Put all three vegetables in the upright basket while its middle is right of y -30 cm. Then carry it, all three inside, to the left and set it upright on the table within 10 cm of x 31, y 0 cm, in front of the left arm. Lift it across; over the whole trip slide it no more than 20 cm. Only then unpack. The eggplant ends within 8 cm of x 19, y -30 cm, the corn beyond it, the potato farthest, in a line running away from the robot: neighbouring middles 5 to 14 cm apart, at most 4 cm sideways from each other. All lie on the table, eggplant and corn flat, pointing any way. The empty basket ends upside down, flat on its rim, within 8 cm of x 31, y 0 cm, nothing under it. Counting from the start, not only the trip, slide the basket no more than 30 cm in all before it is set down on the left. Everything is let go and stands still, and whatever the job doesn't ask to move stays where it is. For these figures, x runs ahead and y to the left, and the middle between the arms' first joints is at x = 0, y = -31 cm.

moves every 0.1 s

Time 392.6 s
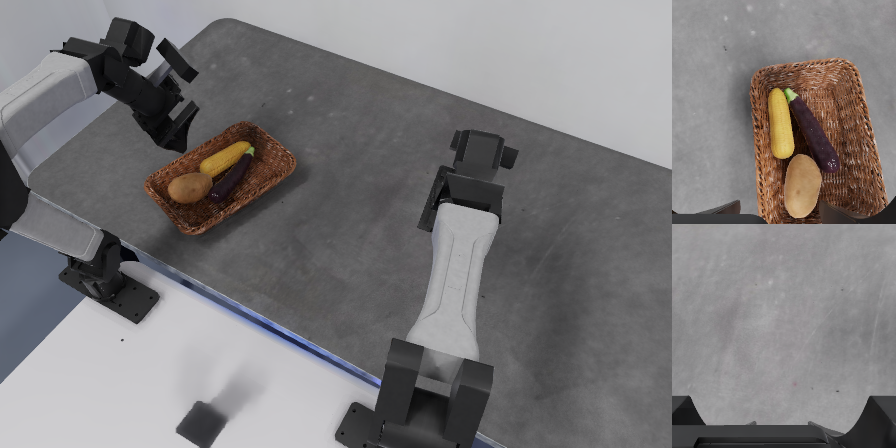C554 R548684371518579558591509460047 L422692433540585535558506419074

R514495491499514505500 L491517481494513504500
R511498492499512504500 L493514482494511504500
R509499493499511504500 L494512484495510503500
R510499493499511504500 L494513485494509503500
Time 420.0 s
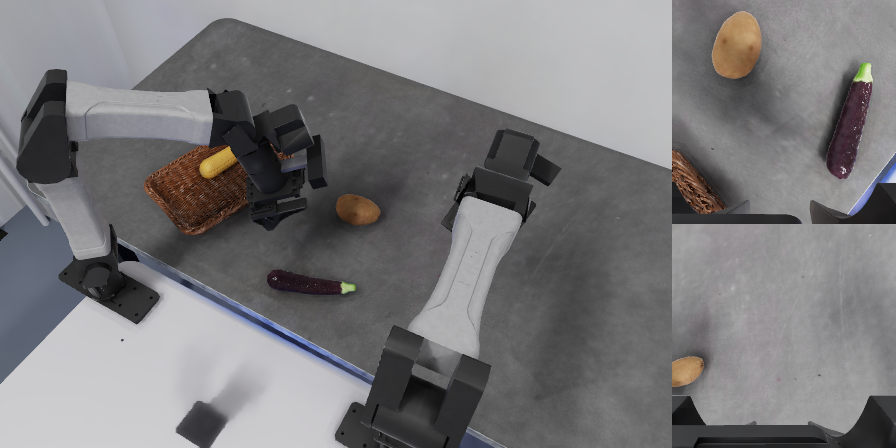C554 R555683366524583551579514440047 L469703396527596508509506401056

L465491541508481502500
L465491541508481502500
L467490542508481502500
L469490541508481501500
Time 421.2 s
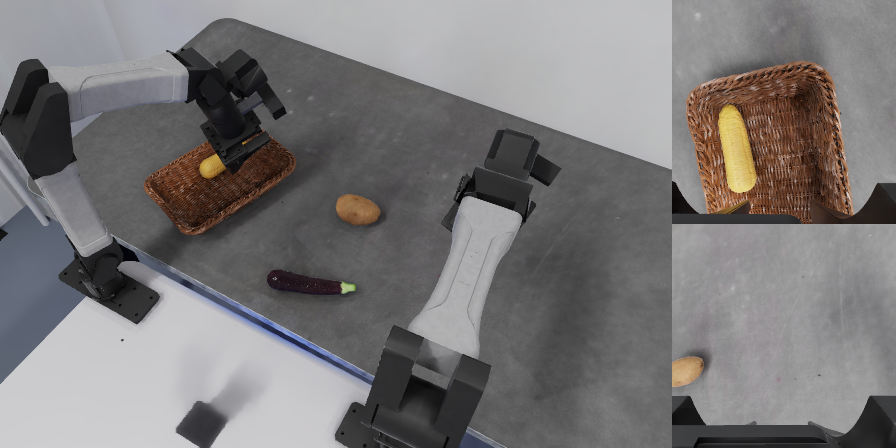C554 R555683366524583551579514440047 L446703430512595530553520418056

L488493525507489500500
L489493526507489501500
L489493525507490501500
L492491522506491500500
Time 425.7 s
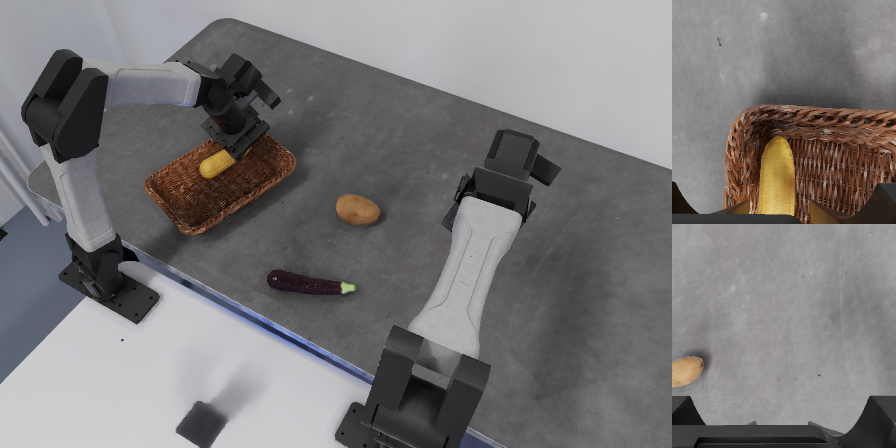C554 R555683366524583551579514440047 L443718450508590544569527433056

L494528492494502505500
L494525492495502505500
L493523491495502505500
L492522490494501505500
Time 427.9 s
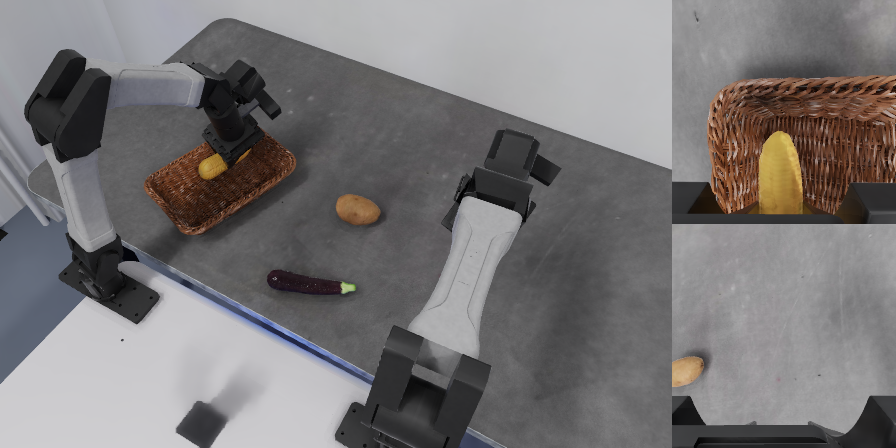C554 R555683366524583551579514440047 L442716443503593537564526428035

L531437460499515495490
L533459456496517497490
L531478456493518499490
L524488464493515499490
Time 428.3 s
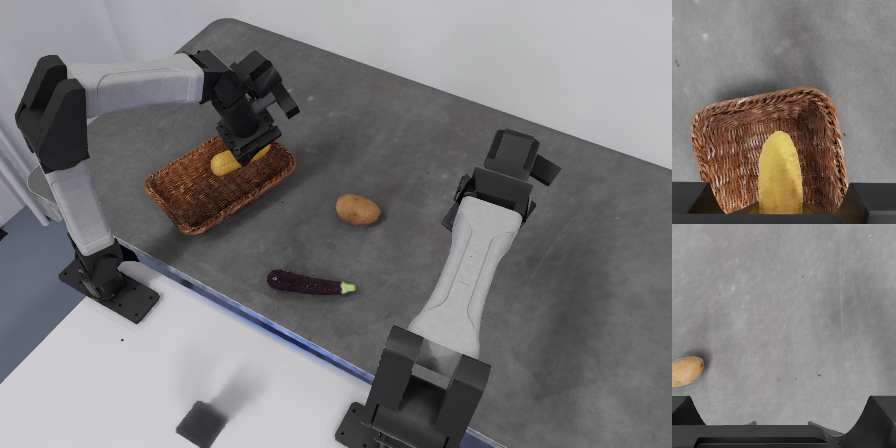C554 R555683366524583551579514440047 L452704433512593535553524419034

L525490468494515498490
L529491470495517498490
L530492473495516498490
L533493471495518498490
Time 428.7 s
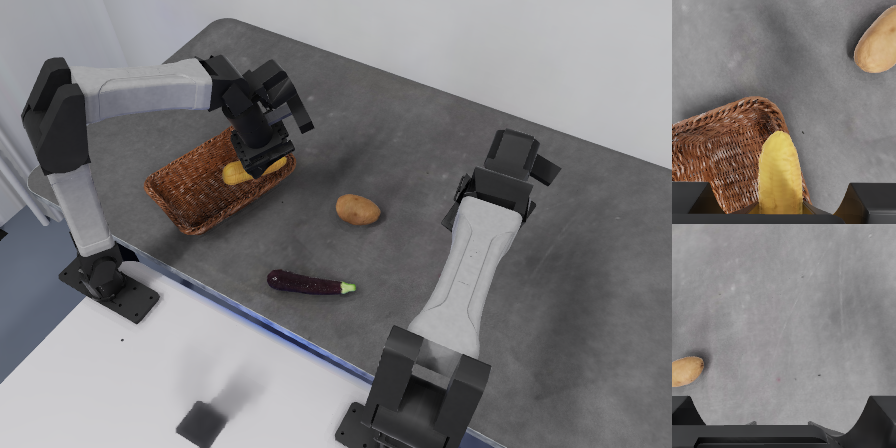C554 R555683366524583551579514440047 L461703423519595527538518409034

L533496471495518498490
L529496473495517498490
L532496471495517498490
L533495470494518498490
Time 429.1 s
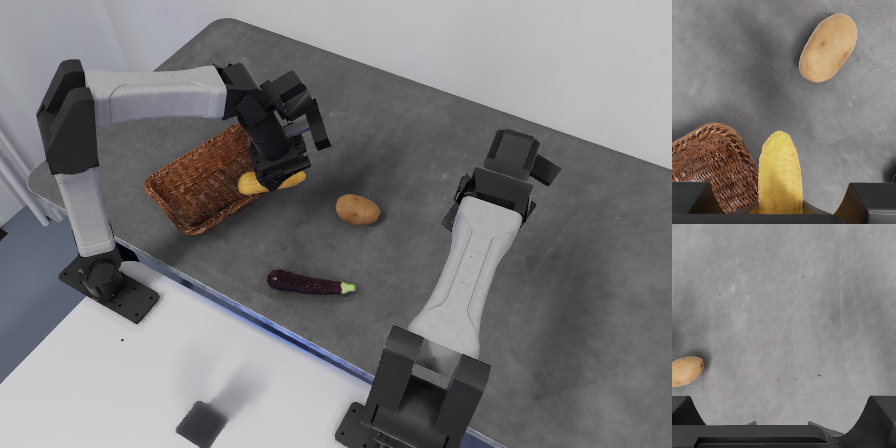C554 R555683366524583551579514440047 L470703415524595519522514403034

L531495473495517498490
L532496470495518498490
L532496469495519499490
L530496472495517499490
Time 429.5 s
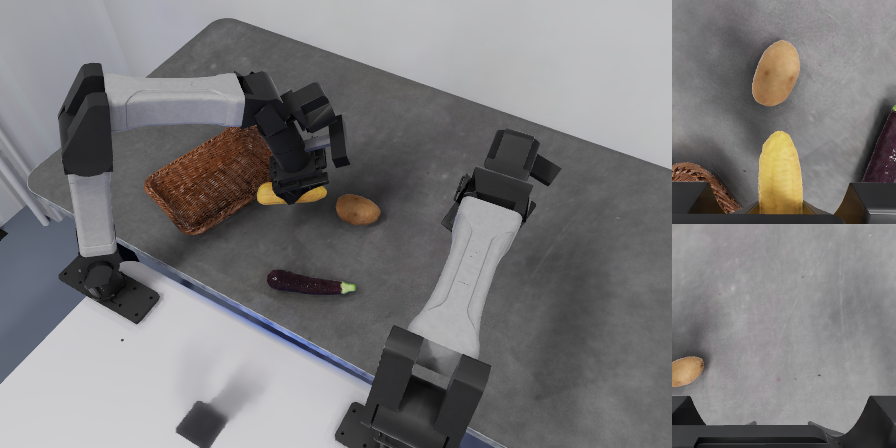C554 R555683366524583551579514440047 L479703407527596511508510401034

L531502471495517499490
L530507471495517499490
L530511471495517499490
L528520475495514499490
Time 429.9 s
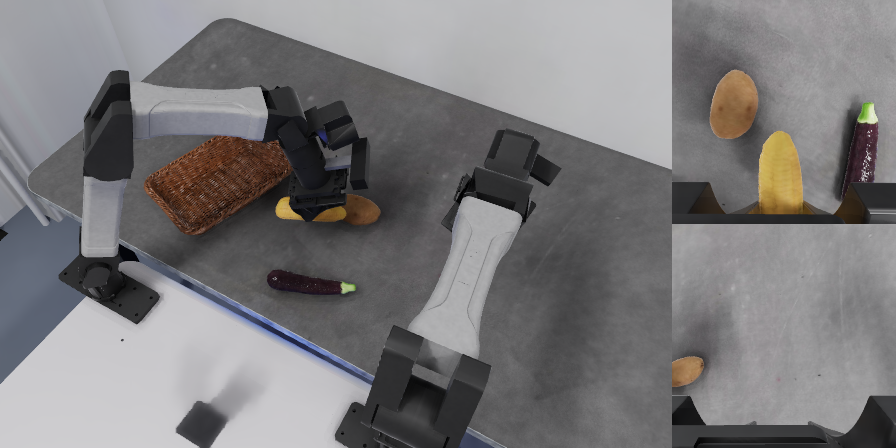C554 R555683366524583551579514440047 L489707398528596501489504401034

L527526480496512498490
L528528486497509496490
L525521491499507494490
L522519494500505494490
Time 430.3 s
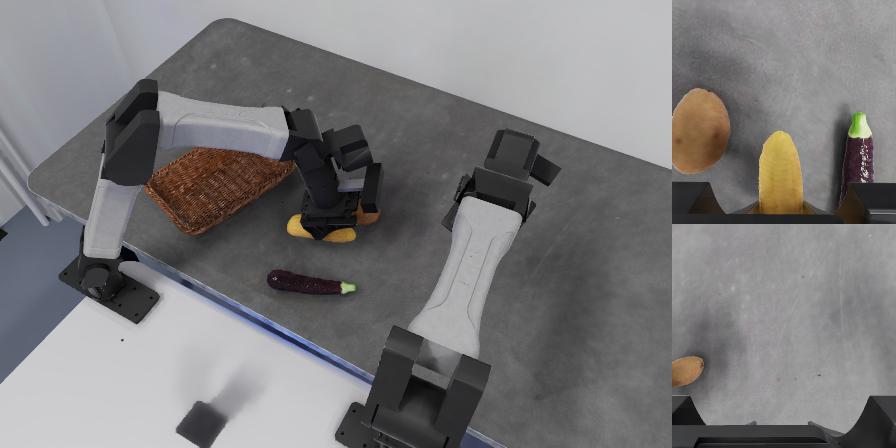C554 R555683366524583551579514440047 L493715394527596496482501402034

L518519495500503495490
L514522496500502496490
L511523495499502498490
L509520495
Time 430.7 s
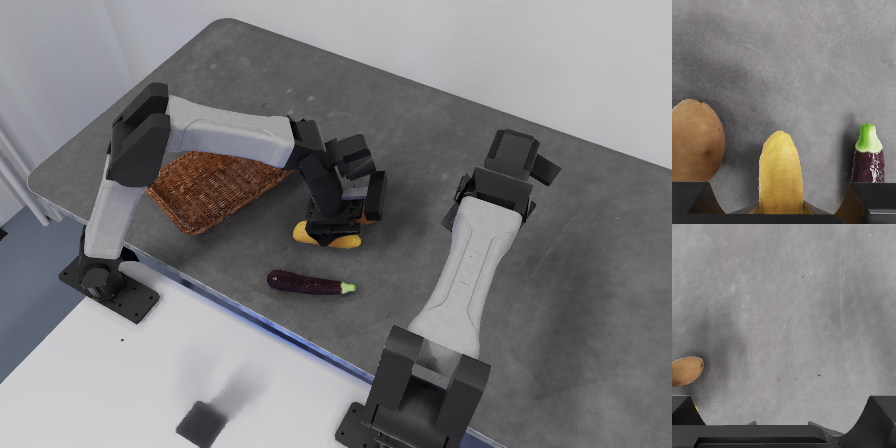C554 R555683366524583551579514440047 L496720394528596496481501402034

L511516495499502497490
L510514495500502497490
L509513495500502498490
L508514495
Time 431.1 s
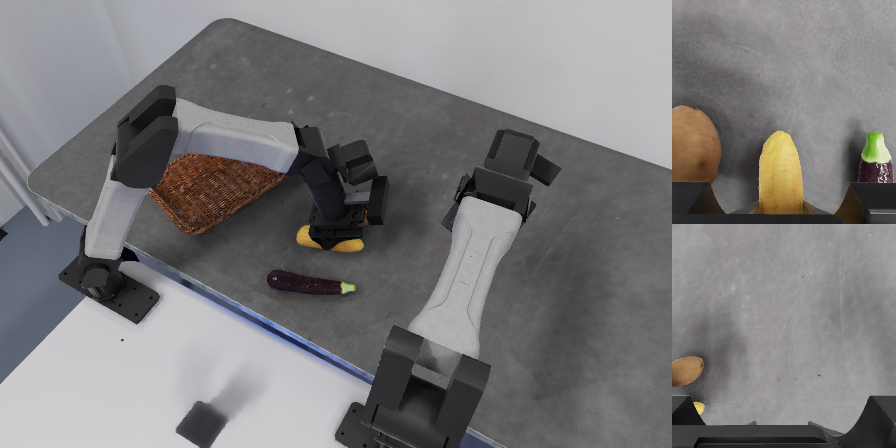C554 R555683366524583551579514440047 L497723394529596496481501402034

L507514495
L506511496
L505508496
L505506496
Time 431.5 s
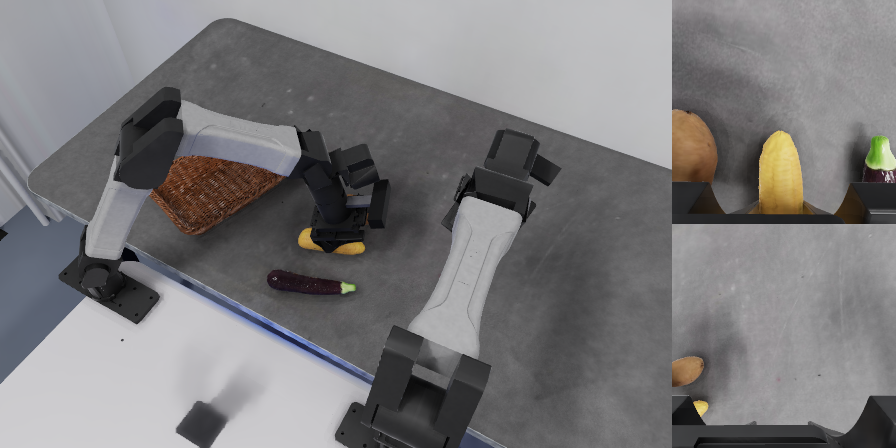C554 R555683366524583551579514440047 L498725394529596496481501402034

L504506496
L503505496
L502504497
L501501499
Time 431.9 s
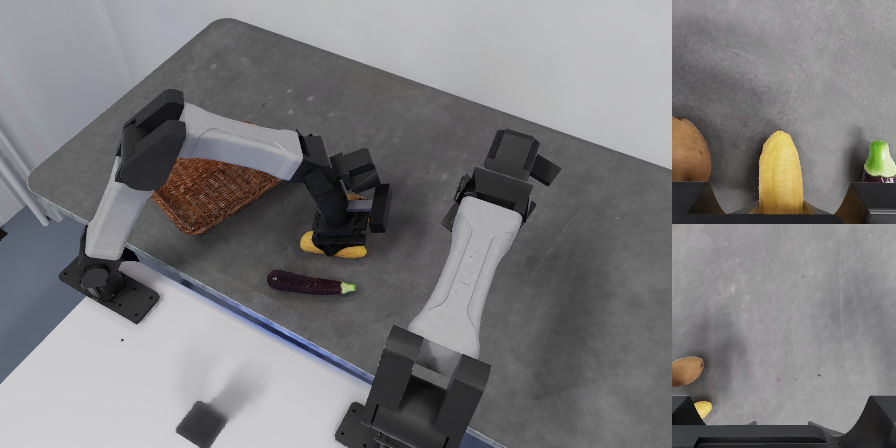C554 R555683366524583551579514440047 L499727393529595495480502402034

hold
hold
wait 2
L499500500500500500526
L499499501500500500526
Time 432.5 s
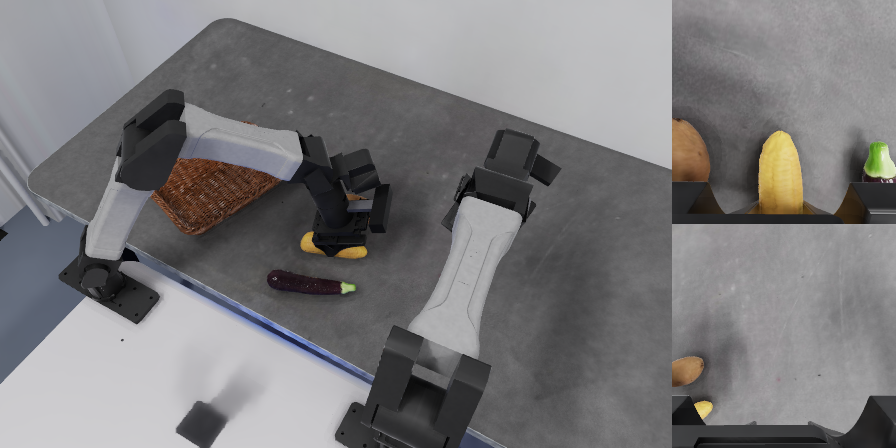C554 R555683366524583551579514440047 L499727393530595495479501402044

L500499501500500500525
L500498501500500499505
L497485501
L494472502
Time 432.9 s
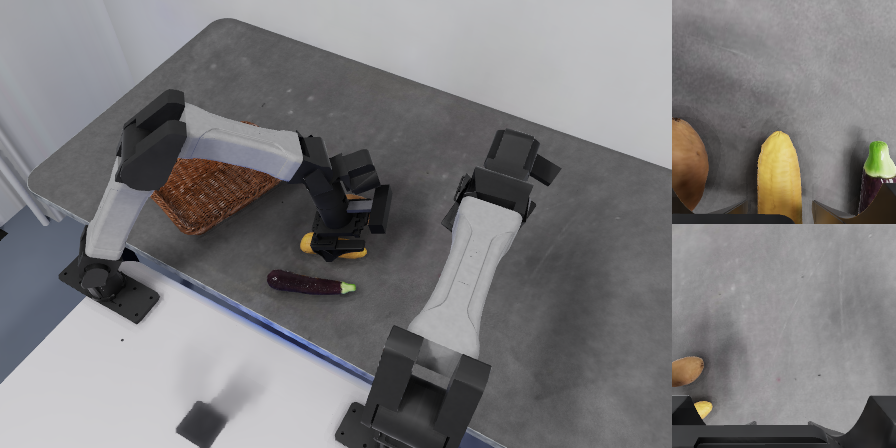C554 R555683366524583551579514440047 L499727392529595495479501402060

L491457503
L488443503
L490430503
L494439504501499496500
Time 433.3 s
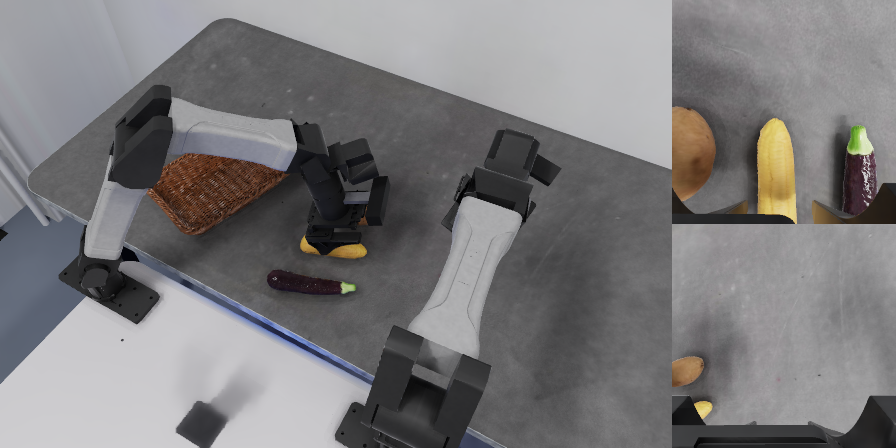C554 R555683366524583551579514440047 L497718392528596494478501402060

L485444507501496497500
L474450510501494499500
L466449512501491500500
L473456510501492499500
